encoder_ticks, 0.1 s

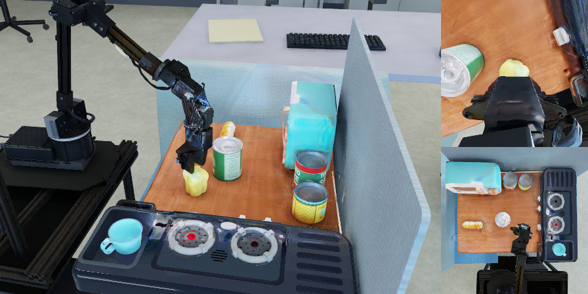R joints -14 13 18 0 61 14, 305 -74 78, -4 1 -100, -48 -88 1, 25. Camera 462 -796 598, -11 83 -55, 99 13 -1
1892,2198,2253,2050,2739,2207,25

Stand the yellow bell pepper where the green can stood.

1890,2110,2216,2047,2839,2209,48
